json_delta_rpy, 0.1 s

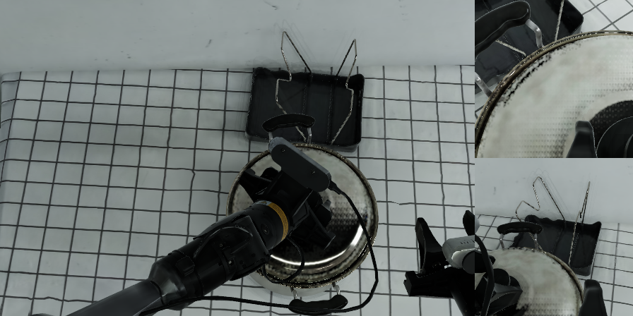R 237 -253 336, 88 16 -44, 15 -99 -5, 50. L 329 -108 194, 52 -45 -73, -66 -75 0, 57. Camera 15 -9 1085, 38 0 -92, -1 -100 0

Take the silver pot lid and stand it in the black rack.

{"right": {"grip": 0.49}, "left": {"position": {"x": -0.2, "y": -0.3, "z": -0.8}, "rotation": {"roll": 0.0, "pitch": 0.3, "yaw": -0.1}, "grip": 0.15}}
